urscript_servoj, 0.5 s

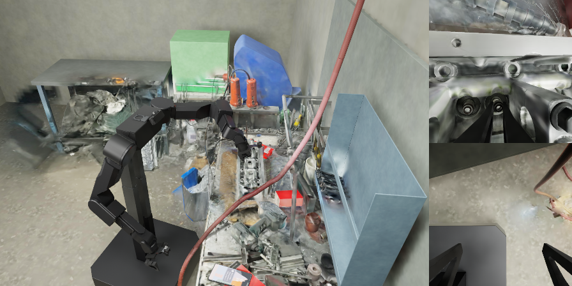R joints 23 8 -3 -79 -7 4 30, 313 -271 -328, 44 0 -90, 0 -100 0, 99. L joints 78 -39 -80 99 108 74 -42, 643 200 110, 42 -7 -91, 27 -94 20, 11. Torso joints 12. Base. Camera 983 -1187 1214, -30 77 -56, 93 37 0
servoj([0.3952, 0.1439, -0.0460, -1.3751, -0.1299, 0.0700, 0.5320]) # right
rq_move(2) # right
servoj([1.3546, -0.6758, -1.3897, 1.7341, 1.8921, 1.2855, -0.7324]) # left
rq_move(227) # left
set_torso([0.012])
set_base([0.000, 0.000, 0.0000])

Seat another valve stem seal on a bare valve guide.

servoj([1.3544, -0.6756, -1.3883, 1.7298, 1.8924, 1.2898, -0.7325]) # left
rq_move(191) # left
set_base([0.000, 0.000, 0.0025])
